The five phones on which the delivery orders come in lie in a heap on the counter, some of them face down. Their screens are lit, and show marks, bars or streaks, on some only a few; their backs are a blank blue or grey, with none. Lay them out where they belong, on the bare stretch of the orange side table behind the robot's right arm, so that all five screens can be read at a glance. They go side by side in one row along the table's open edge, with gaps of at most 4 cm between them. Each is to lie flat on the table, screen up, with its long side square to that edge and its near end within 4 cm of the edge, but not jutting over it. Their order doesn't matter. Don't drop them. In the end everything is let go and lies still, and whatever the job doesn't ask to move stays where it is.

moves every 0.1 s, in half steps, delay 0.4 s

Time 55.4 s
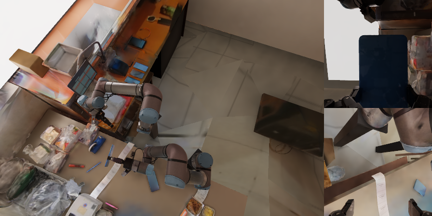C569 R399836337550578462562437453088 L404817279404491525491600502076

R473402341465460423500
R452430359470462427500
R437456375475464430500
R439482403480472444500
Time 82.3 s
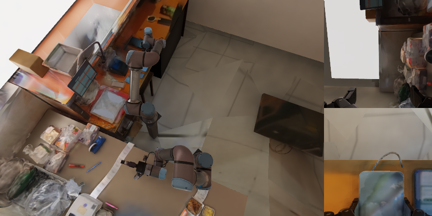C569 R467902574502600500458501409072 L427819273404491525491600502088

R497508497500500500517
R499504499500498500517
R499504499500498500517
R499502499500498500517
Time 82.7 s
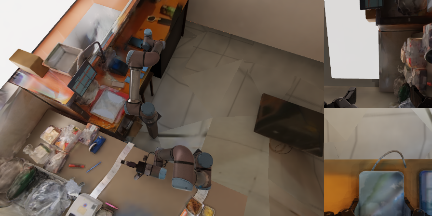C569 R467906574503600499458501409072 L427819273404491525491600502088

R499494499499500501511
R501486499
R501456499
R501428501
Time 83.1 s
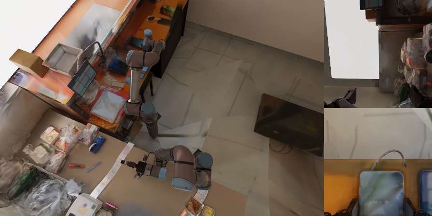C569 R467906574503600500458501409088 L427819273404491525491600502088

R503386503
R503352503
R503338503
R501332501
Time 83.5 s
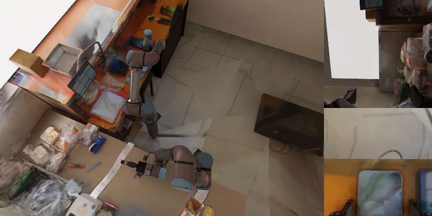C569 R466905573502600498458499409088 L427819273404491525491600502088

R501356501
R501384501
R501420501
R501448501
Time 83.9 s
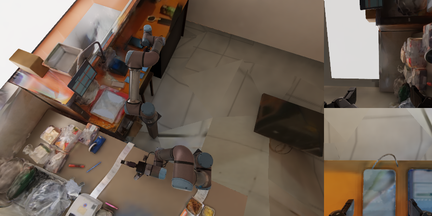C569 R466889574502600498458499409088 L427819273404491525491600502088

R501468501
R501480501
R501486501
R501494501
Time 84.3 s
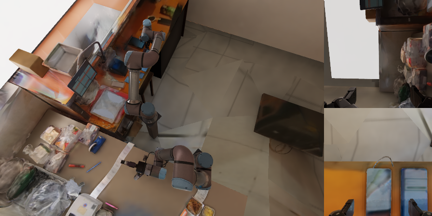C569 R466876574502600498458499409088 L427819273404491525491600502088

hold
hold
R500504500
R500504500
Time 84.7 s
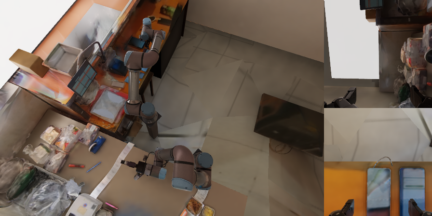C569 R466874574502600499458500409088 L427819273404491525491600502088

R500504500
R500504500
R500504500
R500504497
R500504497
R500504497
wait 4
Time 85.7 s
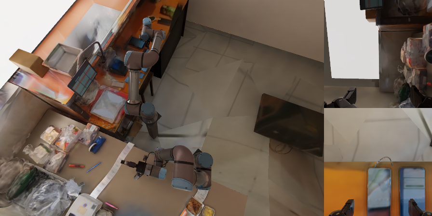C569 R467874574502600499458500409088 L427819273404491525491600502088

hold
hold
hold
hold
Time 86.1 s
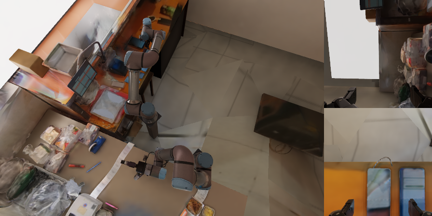C569 R467874574502600499458500409088 L427819273404491525491600502088

hold
hold
hold
hold
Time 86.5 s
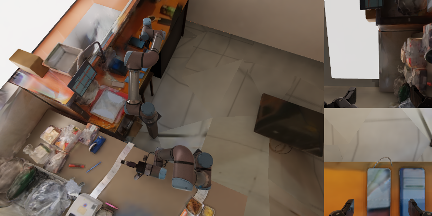C569 R467874574502600499458500409088 L427819273404491525491600502088

hold
hold
hold
hold
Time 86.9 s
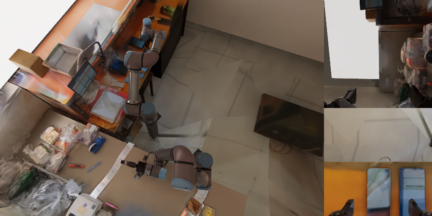C569 R467874574502600499458500409088 L427819273404491525491600502088

done
